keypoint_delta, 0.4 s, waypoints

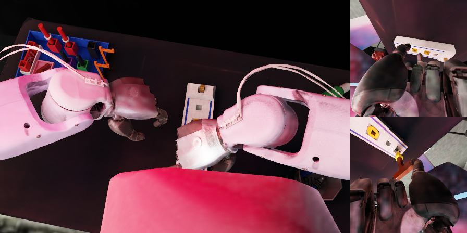R 42 617 100, -2 100 -8, 98 1 -18, 73, tips -61 -47 201, -61 -137 202, -28 -75 101, -8 -76 93, 11 -84 84. L -62 644 201, 11 99 -13, 76 0 65, 31, tips -49 74 196, -47 115 194, -28 79 96, -7 80 91, 13 87 82. Camera 790, 0 94 34, 100 0 0

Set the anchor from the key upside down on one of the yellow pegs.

R528470540473472491379498489 L500500500503500503497500497t500500500i500499500r500500500
